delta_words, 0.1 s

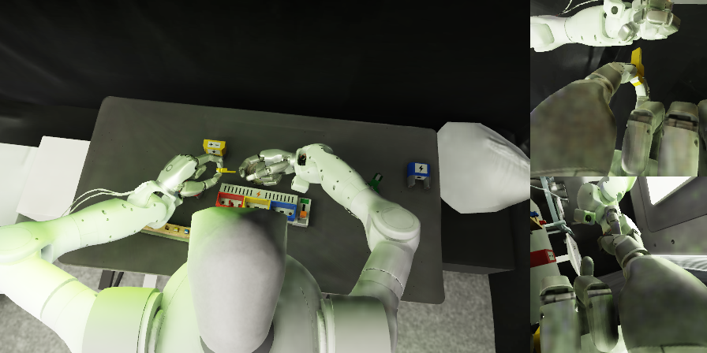R -41 1029 387, -78 -13 -62, 51 -71 -49, 24, tips -50 -74 198, -47 -105 196, -29 -73 101, -9 -77 96, 10 -85 87. L -109 975 384, 88 44 19, -2 -37 93, 8, tips -40 88 190, -41 105 191, -23 80 98, -2 81 92, 15 86 84. Camera 1199, 1 94 35, 100 -1 0

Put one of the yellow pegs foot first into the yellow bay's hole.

R right 8 up 7 away 10 tipnear 15 cw 7 tipleft 2 open 2t500500500i500500500 L left 1 down 2 tipaway 0 close 8t500500500
